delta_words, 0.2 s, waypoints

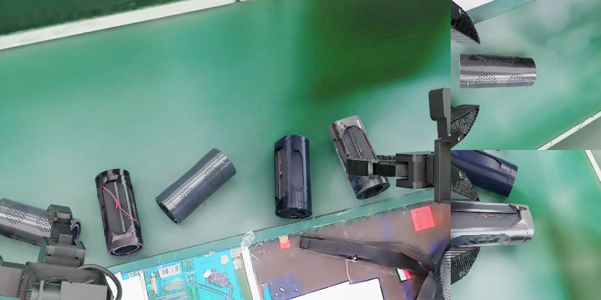R 249 928 400, -50 77 40, 87 43 26, 59. L -283 873 243, -39 75 53, 25 -47 85, 80. Camera 976, 0 91 42, 100 0 0

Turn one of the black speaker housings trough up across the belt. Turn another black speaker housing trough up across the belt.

R right 4 down 6 away 2 tipnear 1 cw 2 tipleft 5 close 17 L near 1 tipleft 1 open 1
